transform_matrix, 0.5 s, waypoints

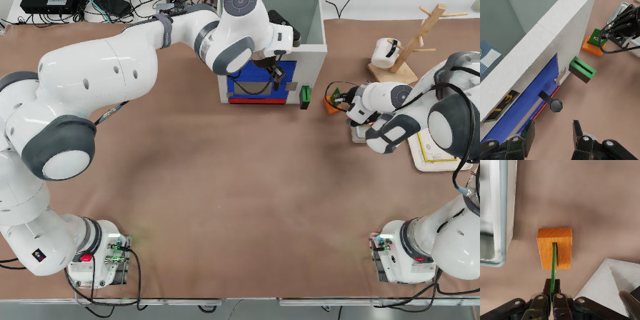R 536 -357 92, 55 17 -82, -29 96 0, 3. L 494 -73 293, 23 -29 -93, -79 -62 0, 45. Camera -89 21 1043, 35 1 -94, 0 -100 -1
right matrix: -0.780 -0.289 0.555 0.536 -0.236 0.957 0.166 -0.357 -0.579 -0.002 -0.815 0.092; gripper: 0.003
left matrix: 0.572 -0.787 0.232 0.494 -0.732 -0.617 -0.288 -0.073 0.370 -0.005 -0.929 0.293; gripper: 0.045

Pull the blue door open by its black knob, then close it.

right matrix: -0.822 -0.289 0.492 0.534 -0.247 0.957 0.149 -0.357 -0.514 0.001 -0.858 0.086; gripper: 0.000
